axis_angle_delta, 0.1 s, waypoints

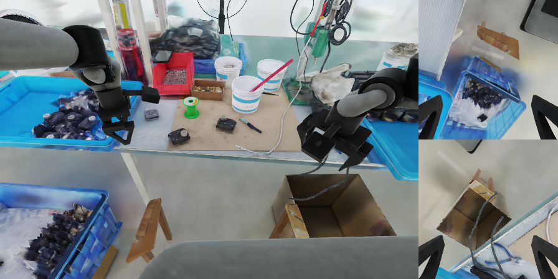R 370 -209 173, 0 0 -100, 77 64 0, 89. L 476 282 167, 0 0 -100, -95 -32 0, 89. Base. Camera 63 59 545, 70 -1 -72, -2 -100 -1

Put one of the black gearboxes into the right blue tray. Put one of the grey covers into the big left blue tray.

right position: -0.1 0.1 0.0; rotation: 0.80 -0.59 -0.03 0.4; gripper: 8.9
left rotation: 0.12 -0.38 -0.92 0.5
base: 1.9 0.6 0.0
